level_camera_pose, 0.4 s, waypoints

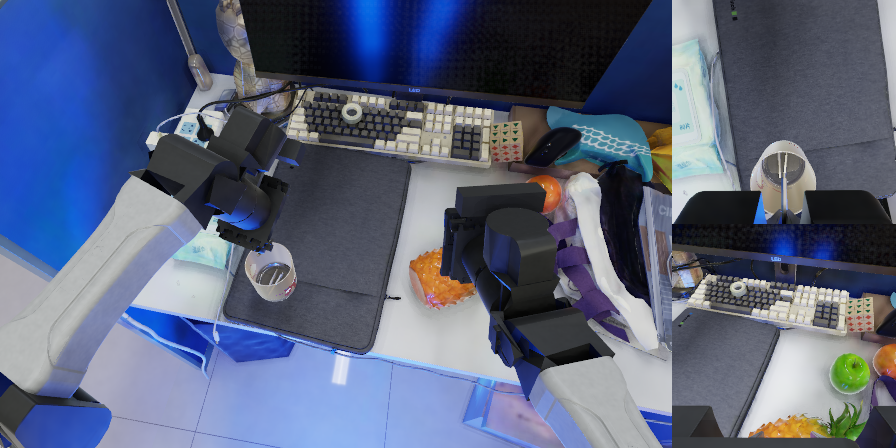R 170 577 279, -5 52 85, 100 0 6, 39. L -128 584 279, 13 94 32, 93 0 -37, 3. Camera 763, -2 88 48, 100 2 0
R543644320495552585600500506039 L468646320513594532593500463003

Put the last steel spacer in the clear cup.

L468662321507598516592500462000
